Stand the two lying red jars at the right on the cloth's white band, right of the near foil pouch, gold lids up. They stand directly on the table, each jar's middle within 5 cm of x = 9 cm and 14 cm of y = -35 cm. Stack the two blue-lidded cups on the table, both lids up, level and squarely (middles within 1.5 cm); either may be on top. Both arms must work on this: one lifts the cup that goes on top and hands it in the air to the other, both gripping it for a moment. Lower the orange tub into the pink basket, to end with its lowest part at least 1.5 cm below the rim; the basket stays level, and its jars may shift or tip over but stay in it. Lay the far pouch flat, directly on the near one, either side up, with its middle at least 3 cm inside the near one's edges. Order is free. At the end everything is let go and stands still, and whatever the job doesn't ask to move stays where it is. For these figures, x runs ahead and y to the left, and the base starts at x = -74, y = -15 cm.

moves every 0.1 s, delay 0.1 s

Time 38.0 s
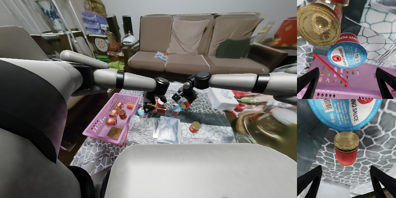C545 R567609356525596511458501591073e604528282 L492608339470595497507500400089e448527300

L498501500
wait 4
R501513501500500501500 L495510500500499501500
R502527502500501502500 L491520499
R503534502 L491526498
R504532503 L492525499
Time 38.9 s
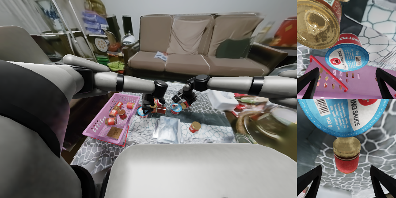C545 R568616356524597509460501592073e604531283 L490613339469595496508499400089e447530300

R504525504 L494519501
R503521503 L495515501
R500510503 L498508502
R499503502 L499503502
R499499502 L501500503
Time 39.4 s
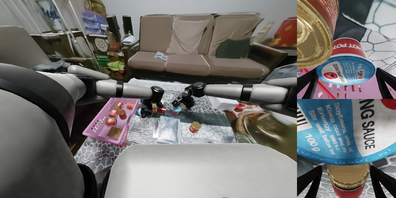C545 R570626356523597508461502592073e603537285 L487620338469595496509498400089e446536300

R499499503 L501500502e503497501
R499499503 L501500502
R499499503 L501499503
L501498503
L501499501
